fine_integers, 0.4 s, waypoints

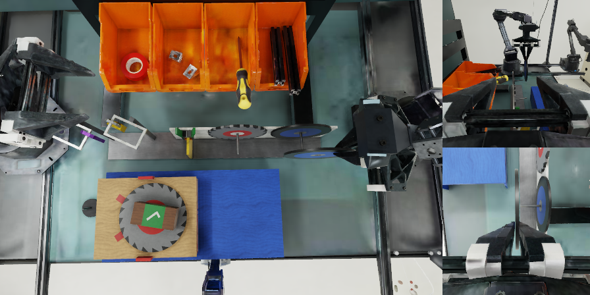R -79 -243 211, 1 40 -91, 100 -2 0, 5. L -9 185 329, -4 -100 4, -100 4 3, 61. Camera -147 -6 682, 16 -2 -99, -2 -100 2
-7920,-24284,21061,-20110,-19774,-4266,469,-923,18468,32950,11626,-11768,11784,6080

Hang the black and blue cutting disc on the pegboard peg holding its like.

-8152,-23668,16314,-19986,-19905,-4334,0,-924,18457,32956,11605,-11784,11793,6080
